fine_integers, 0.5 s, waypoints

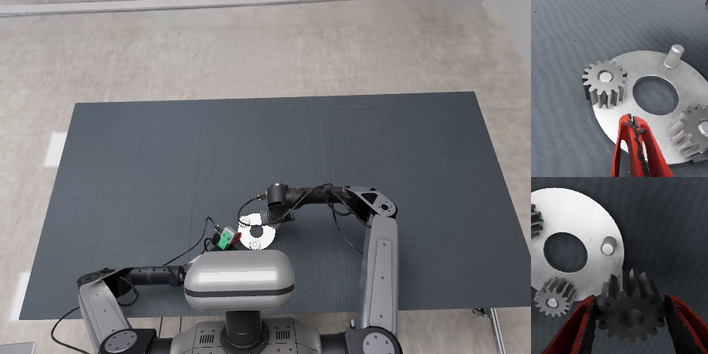R 379 -80 102, 0 0 -100, 16 -99 0, 42. L 349 54 49, 64 -57 -51, -63 -77 7, 0. Camera 74 -44 1205, 40 0 -92, -3 -100 -1
37857,-8021,10159,-31293,-2518,24,4191,34872,5379,4948,23146,-7761,12736,0

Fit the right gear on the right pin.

38240,-7611,9118,-31266,-2495,-124,2528,34889,5732,4051,22380,-8172,13350,0
